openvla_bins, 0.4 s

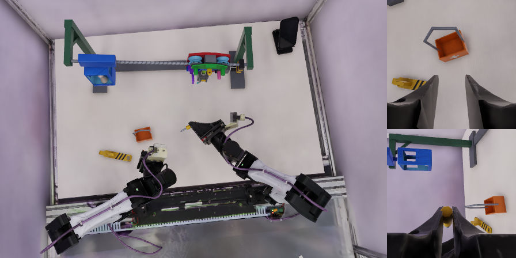R 1 -18 1209, -60 -76 25, 17 19 97, 13. L -170 89 1250, -12 -78 62, 95 9 30, 33. Camera 1391, 1 -19 -98

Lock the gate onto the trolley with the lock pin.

128 128 128 128 128 128 0 114 129 134 99 86 153 102
